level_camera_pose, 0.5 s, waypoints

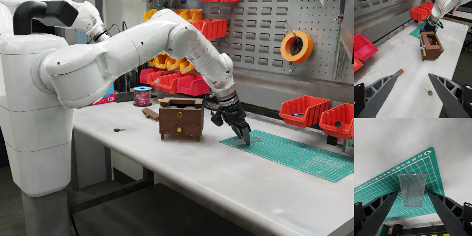R 247 457 1303, 38 92 9, -23 0 97, 69. L -181 250 1517, 65 74 -17, -25 0 -97, 68. Camera 471, 0 28 96, 100 0 0
R562614576538592509477500597069 L455562629565574483475500403068

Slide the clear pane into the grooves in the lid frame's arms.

R562614576538592509477500597005 L455562629565574483475500403067
